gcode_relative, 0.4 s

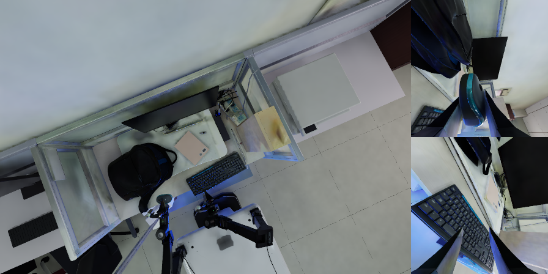R 307 -34 131, 91 1 -42, 39 -41 82, 49. L 412 214 220, 94 -34 0, 0 1 100, 36. Camera 565 -160 1339, 8 -4 -100, -43 -90 0

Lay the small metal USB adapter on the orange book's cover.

T1 G91 G1 X47.1 Y-27.3 Z12.2 A10.6 B2.6 C2.0 S53.9
T2 G91 G1 X0.0 Y0.0 Z0.0 A0.0 B0.0 C0.0 S15.3
